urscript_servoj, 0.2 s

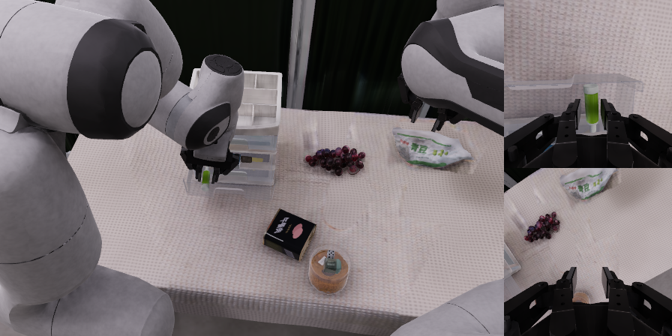R joints 31 -39 -24 -145 -24 114 5, 395 -252 357, 15 -9 -99, -50 -87 0, 32. L joints -12 5 -1 -148 18 149 104, 423 171 96, -1 17 -99, -4 99 17, 26. Camera -197 3 910, 62 6 -78, 10 -99 0
servoj([0.5452, -0.6874, -0.4229, -2.5362, -0.4199, 1.9969, 0.0870]) # right
rq_move(159) # right
servoj([-0.2041, 0.0793, -0.0160, -2.5835, 0.3081, 2.5934, 1.8220]) # left
rq_move(177) # left

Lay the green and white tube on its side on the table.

servoj([-0.1937, 0.0774, -0.0152, -2.5959, 0.2677, 2.6180, 1.8667]) # left
rq_move(254) # left
